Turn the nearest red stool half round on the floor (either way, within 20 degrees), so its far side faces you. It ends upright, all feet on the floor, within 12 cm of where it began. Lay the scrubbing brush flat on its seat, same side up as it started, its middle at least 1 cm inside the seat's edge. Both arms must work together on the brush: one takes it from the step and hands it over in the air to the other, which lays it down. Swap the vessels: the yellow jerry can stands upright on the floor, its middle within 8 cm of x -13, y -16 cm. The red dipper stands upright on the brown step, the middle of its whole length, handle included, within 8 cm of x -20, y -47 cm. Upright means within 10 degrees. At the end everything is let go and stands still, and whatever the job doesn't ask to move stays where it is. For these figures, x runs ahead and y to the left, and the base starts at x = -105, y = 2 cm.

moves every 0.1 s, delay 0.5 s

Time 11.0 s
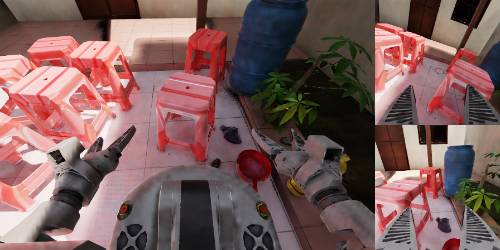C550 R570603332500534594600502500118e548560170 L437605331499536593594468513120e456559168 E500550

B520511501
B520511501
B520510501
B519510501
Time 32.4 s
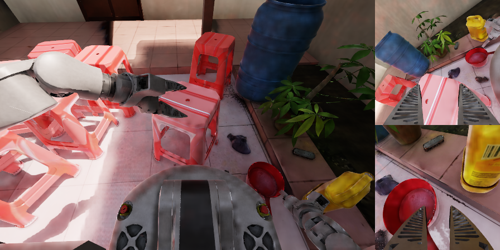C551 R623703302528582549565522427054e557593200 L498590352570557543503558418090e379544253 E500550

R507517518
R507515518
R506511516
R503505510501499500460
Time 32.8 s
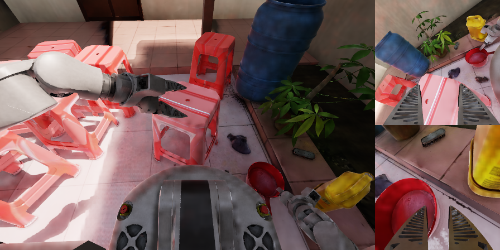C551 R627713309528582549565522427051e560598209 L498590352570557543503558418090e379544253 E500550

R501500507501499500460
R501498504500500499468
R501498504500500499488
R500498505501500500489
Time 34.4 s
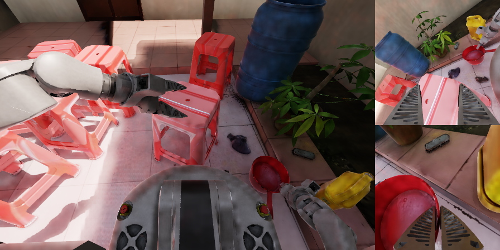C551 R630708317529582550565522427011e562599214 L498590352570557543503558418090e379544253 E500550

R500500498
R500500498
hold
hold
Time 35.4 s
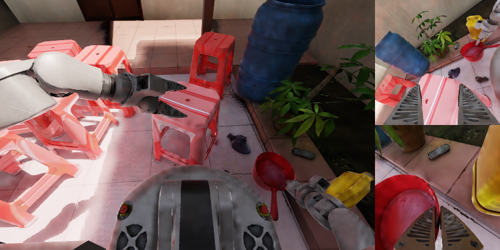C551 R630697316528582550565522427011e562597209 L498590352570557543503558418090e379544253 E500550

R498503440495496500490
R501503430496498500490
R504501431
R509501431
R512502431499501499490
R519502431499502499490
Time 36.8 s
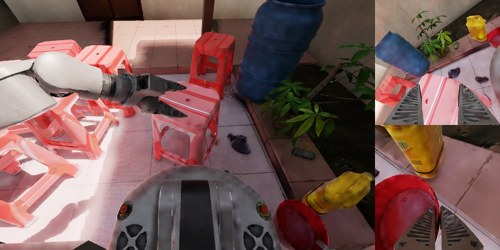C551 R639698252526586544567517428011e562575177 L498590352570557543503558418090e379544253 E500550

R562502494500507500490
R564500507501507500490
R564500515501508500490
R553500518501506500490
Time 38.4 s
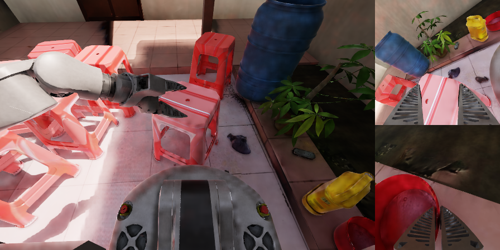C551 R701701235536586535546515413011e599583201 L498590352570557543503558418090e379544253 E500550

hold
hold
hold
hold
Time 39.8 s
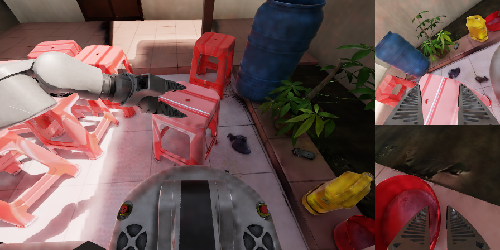C551 R703701236537586536547516413040e600583202 L498590352570557543503558418090e379544253 E500550

R487470487
R478456486498500502506
R472448491497500503506
R472449512495499505507
R474455530493499507505
R478455544493497507507
R480454549494496506506
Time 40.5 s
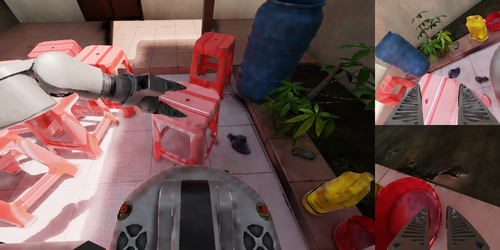C551 R700692235537586536547516413041e596580195 L498590352570557543503558418090e379544253 E500550

R482453551496496505508
R482454553496496505506e531494525
R483456555496496505507e536480517
R485455551494496504505
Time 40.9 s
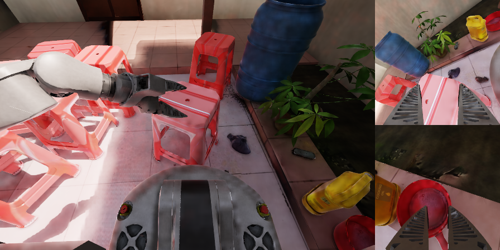C551 R691672240531591529545512411049e595575187 L498590352570557543503558418090e379544253 E500550

R485459552493498502507
R484465553493498501506e545436506
R480474553493499500507
R476483553491499499505
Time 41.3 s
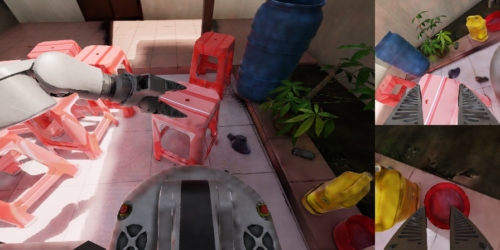C551 R683655260523594524547511412057e605574196 L498590352570557543503558418090e379544253 E500550

R478492541492500499505e528448534
R483499529494500499500
R490503512496500500500
R496502504
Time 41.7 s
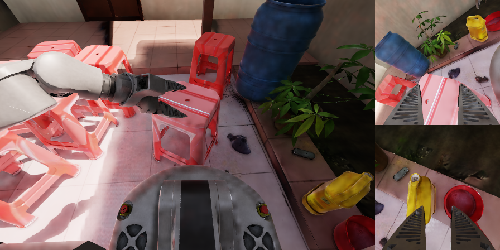C551 R676639282517597518548508412064e620557201 L498590352570557543503558418090e379544253 E500550

hold
hold
hold
hold
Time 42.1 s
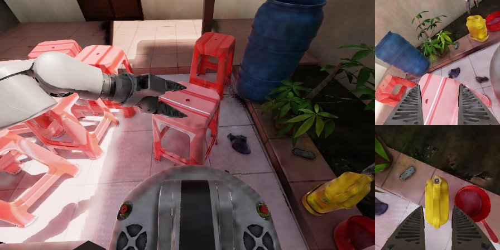C551 R669636298518598511547501412068e631539211 L498590352570557543503558418090e379544253 E500550

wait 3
R502514501500500500496
R505529502
R504523502
R504521505e503492508
R505527505e503493511
R504521497
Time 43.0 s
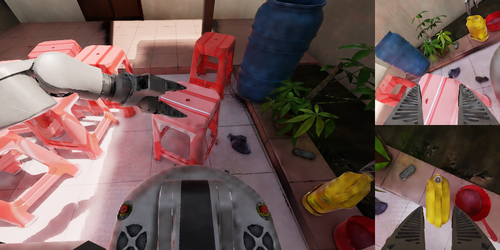C551 R668637298518598509547500412068e631538213 L498590352570557543503558418090e379544253 E500550

R503514499
R503515501
R504515501
R503513502
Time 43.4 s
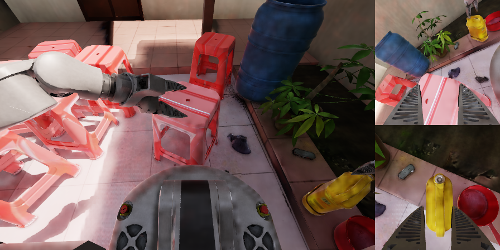C551 R670647300518598510547501412065e632538216 L498590352570557543503558418090e379544253 E500550

R502508501500500499460
R501503500500500499460
R499501499500500500460
R499501498500499500473
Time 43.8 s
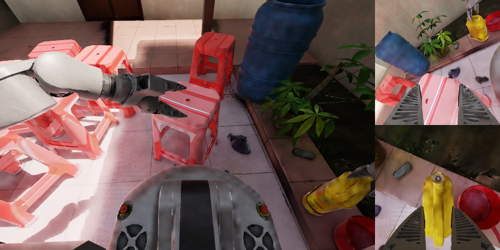C551 R671654300518598510547500412065e632538219 L498590352570557543503558418090e379544253 E500550

R499501498500499500474
R499501499500500500474
R499499499
R499497499
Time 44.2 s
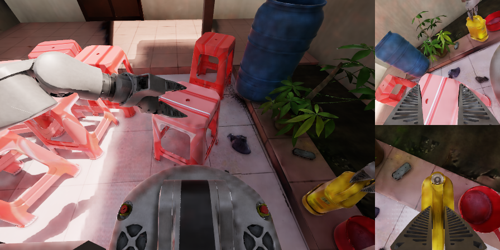C551 R672656300519598510546500411027e632538221 L498590352570557543503558418090e379544253 E500550

R500486499
R499475501
R499483501
R499494501
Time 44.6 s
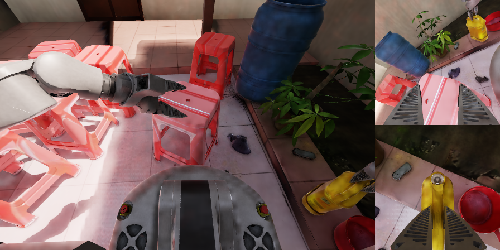C551 R672656300519598510547500412026e632538220 L498590352570557543503558418090e379544253 E500550

R499498503
R499498504
R499498504
R499498504
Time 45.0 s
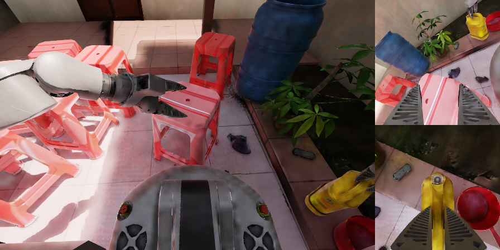C551 R672651299519598509546499411026e632537218 L498590352570557543503558418090e379544253 E500550

R499498503
R500498502
hold
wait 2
R492500505500495500490
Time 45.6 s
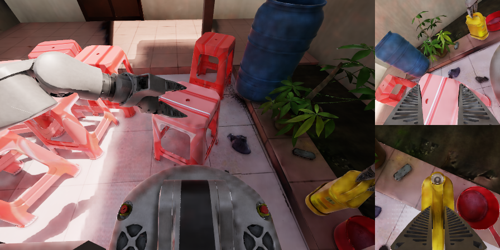C551 R672650300519598510546500411026e632537218 L498590352570557543503558418090e379544253 E500550

R483500510499490501490
R475500516500483501490
R473501520500479500490
R474501519500478500490
R476500519500477500490
R478500518500477500490
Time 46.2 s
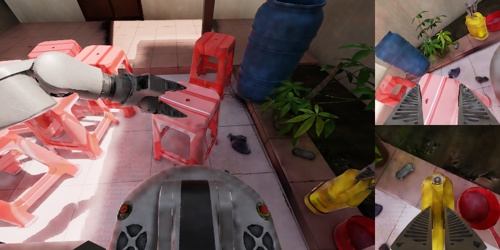C551 R670650301518598510550500413026e632537218 L498590352570557543503558418090e379544253 E500550

R479500519500477500490
R481500519500477500490
R482500518500477500490
R482500517499477500490
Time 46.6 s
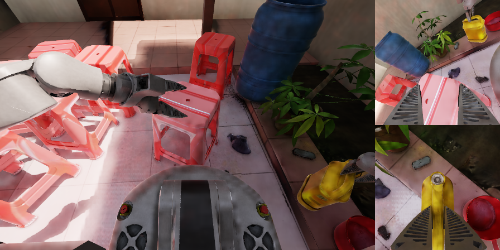C551 R660650308514598515573500431026e633537222 L498590352570557543503558418090e379544253 E500550

R482499517499477501490
R482499518500478501490
R482500518500478500490
R480500518500477500490
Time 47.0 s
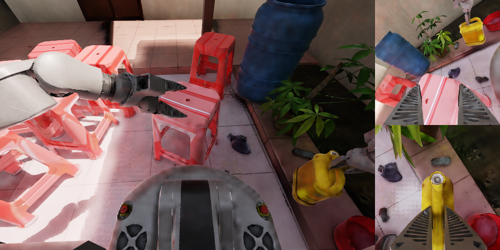C551 R653650315509598519591500459026e633537227 L498590352570557543503558418090e379544253 E500550

R478500517500477500490
R478498519500477500490
R478488533503478501490
R477484540505478501490
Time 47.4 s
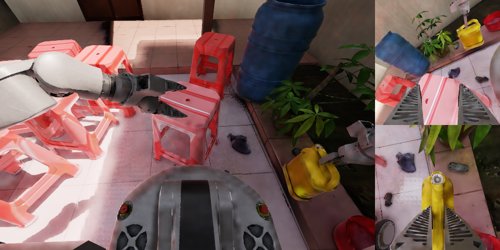C551 R646650322502598520599500490026e633538234 L498590352570557543503558418090e379544253 E500550

R477484539505478501490
R478486535505480501490
R479486532504483501490
R477489527503483500490
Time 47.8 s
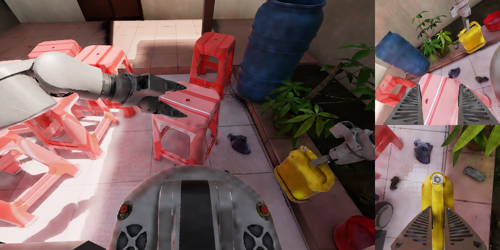C551 R639654323496599516598501521026e632542238 L498590352570557543503558418090e379544253 E500550

R476487531504482500490
R471488531504480501490
R467487532504480501490
R464494533505480501490e489529517
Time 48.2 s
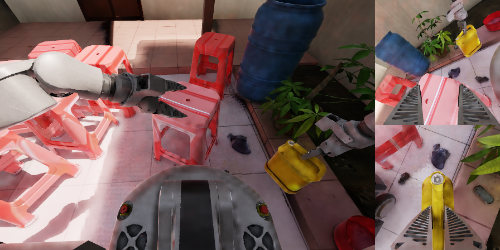C551 R631653331490598515588502548026e632546243 L498590352570557543503558418090e379544253 E500550

R461505529504481502490e486534518
R468523515501487502490
R481527513501493502490
R491527507501496501490
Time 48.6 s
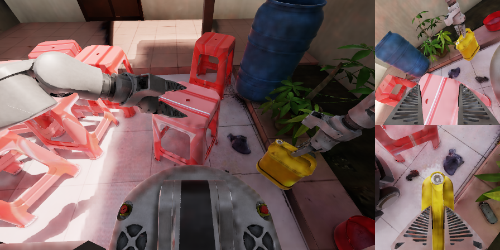C551 R621653337487598511572502569026e631550249 L498590352570557543503558418090e379544253 E500550

R494526503
R498523501
R499520500
R500516501
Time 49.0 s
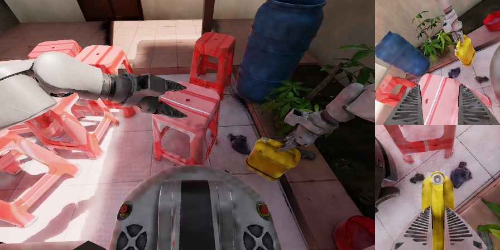C551 R610658345483598511556500583026e627561254 L498590352570557543503558418090e379544253 E500550

R499514500
R499511500
R500510500
R500508500
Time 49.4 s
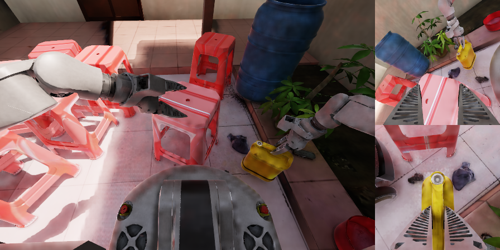C551 R609668346483598511554500584026e624566256 L498590352570557543503558418090e379544253 E500550

R500507500
R500505500
R500504500
R500503500
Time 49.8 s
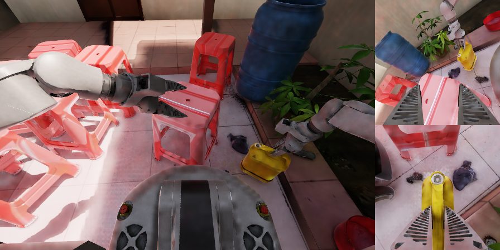C551 R609672346482598511554500584026e622569256 L498590352570557543503558418090e379544253 E500550

hold
hold
hold
hold
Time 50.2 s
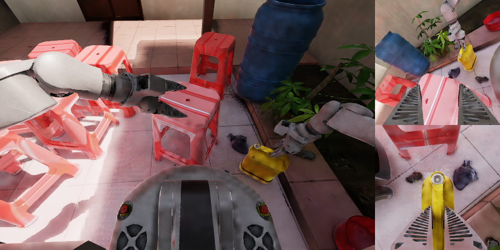C551 R609674346482598511554500584026e621570256 L498590352570557543503558418090e379544253 E500550

hold
R500500499500500500534
R500500499500500500534
R500500499500500500530
R500500499500500500507
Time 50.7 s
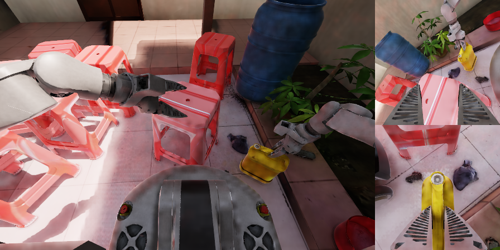C551 R609675346482598511554500584026e621570256 L498590352570557543503558418090e379544253 E500550

hold
hold
hold
hold
hold
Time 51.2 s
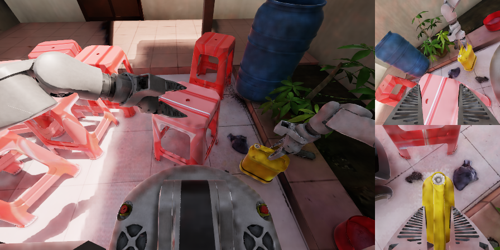C551 R609675346483598511554500584058e622570256 L498590352570557543503558418090e379544253 E500550

R503483498
R506466496
R516462490500507499500
R523466485500514499500
R527483479499519499500
R527497476498522499500e501504476
R525504473498523500500e494517475
R519508470498523502500
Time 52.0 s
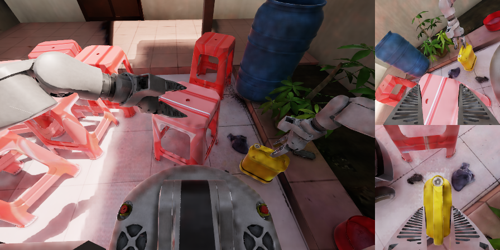C551 R610665347482597513555499583058e624566254 L498590352570557543503558418090e379544253 E500550

R519509471499523502500
R520508474500523501500
R519510472501523502500
R518509474503522502500
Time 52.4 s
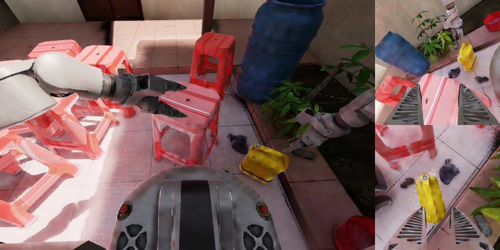C551 R620654345487597521576496565058e628560247 L498590352570557543503558418090e379544253 E500550

R518512473503522502500
R519512475504523502500
R519512476505523502500
R523513474504522501500
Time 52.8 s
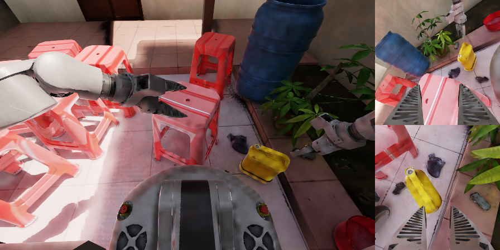C551 R630654337494596527593496537058e624568238 L498590352570557543503558418090e379544253 E500550

R522516473504522501500
R521516475506522501500
R518517477506522502500
R518517479507522502500
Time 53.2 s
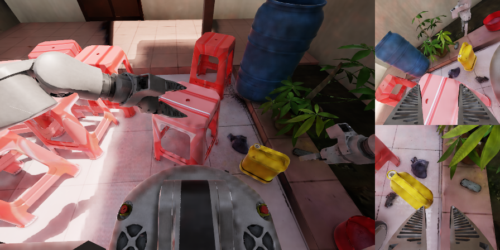C551 R638656330502594535600496506058e616578228 L498590352570557543503558418090e379544253 E500550

R519516483508522502500e467516486
R519517484508522501500e471512485
R522520480506522501500
R520521480507522501500
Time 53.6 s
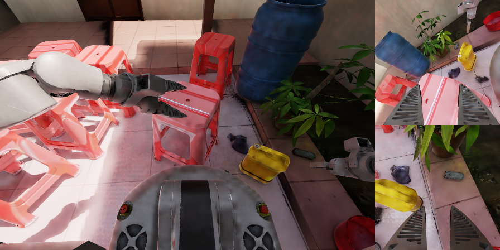C551 R649660320514591540597496475058e606585219 L498590352570557543503558418090e379544253 E500550

R520521485508523501500
R520522485507523501500e470510503
R519522487507522502500e473509507
R519523488507522502500
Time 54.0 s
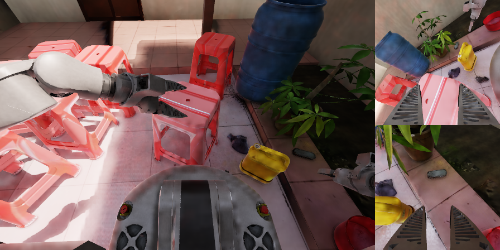C551 R658666313526586543584501446058e592593214 L498590352570557543503558418090e379544253 E500550

R515519492506518501500
R509514496505513501500
R505507498502506500500
R501503501
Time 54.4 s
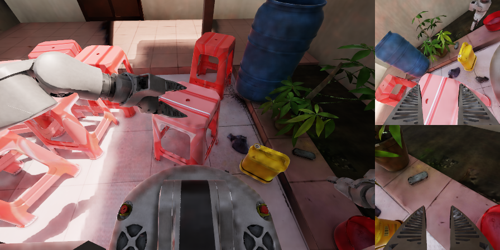C551 R667674306540582541564507423058e580597215 L498590352570557543503558418090e379544253 E500550

R499501502
R498501502
R499501502
R499501502
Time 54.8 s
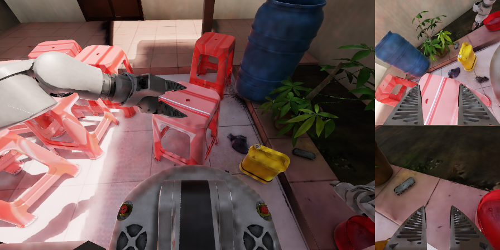C551 R673680302547580537546514412058e572600219 L498590352570557543503558418090e379544253 E500550

R499501502
hold
hold
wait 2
B499496505
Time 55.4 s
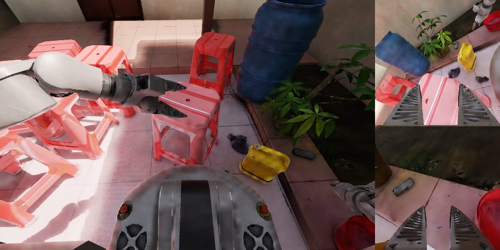C551 R673680302548580537545514412058e572600219 L498590352570557543503558418090e379544253 E500550

B498492510
B496487514
B495483516
B493481517
B492480518
B492479518
B492479518
B492479518
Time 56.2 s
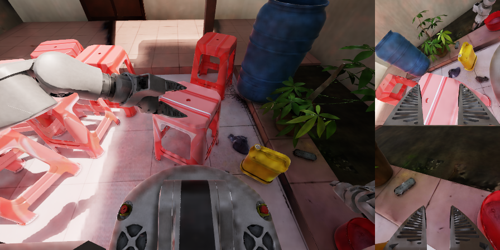C551 R673686304547580537545514412058e572606220 L498595353569557543503558418090e379549253 E500550

B492479518
B492480518
B492480517
B492480517
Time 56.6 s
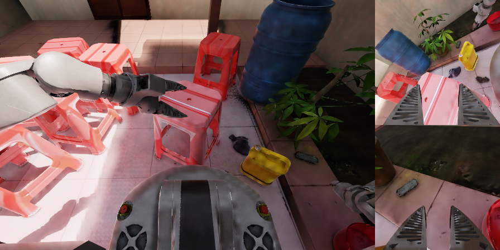C550 R675682308547580537546514412058e575601224 L499591355569557544504558418090e382545255 E500550

B492480518
B492479518
B492479518
B492479518
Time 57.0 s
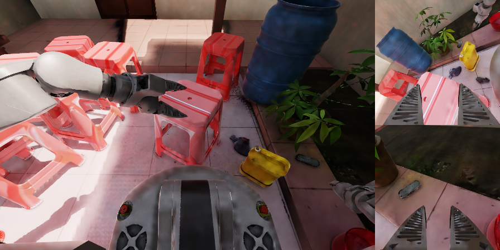C551 R675684303547580537546514412058e574604219 L499594351569557544504558418090e382547251 E500550

B492479518
B492480518
B492480517
B492480517
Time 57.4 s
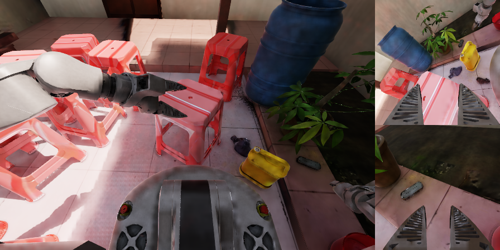C550 R672685306547580537546514412058e571605222 L497595354569557544504558418090e378548255 E500550

B492480517
B492480518
B492480518
B491480518
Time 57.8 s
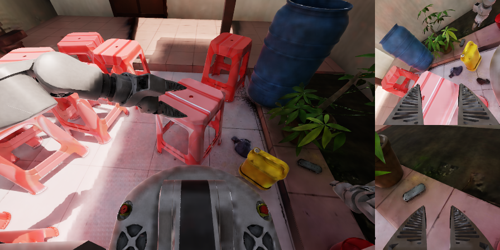C550 R674681306547580537546514412058e574601222 L498591353569557544504558418090e381544253 E500550

B491480518
B491480517
B492479517
B492479518
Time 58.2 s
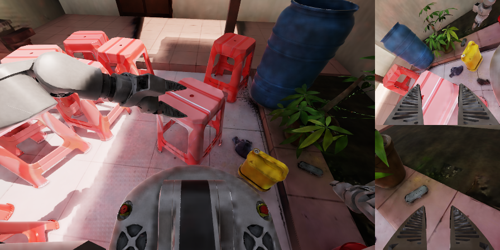C550 R672680306548580537545514412058e571599223 L497589355570557543503558418090e378543257 E500550

B492479518
B492479518
B492480518
B492480518
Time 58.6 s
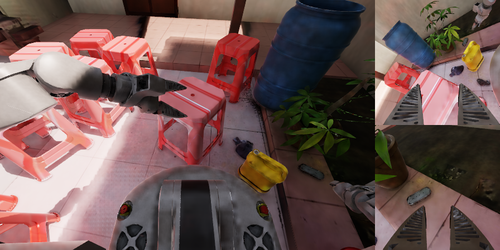C552 R672684298548580536544514411058e570603216 L497593349570557543502558418090e378547251 E500550

B492480518
B492480517
B491480517
B491480517
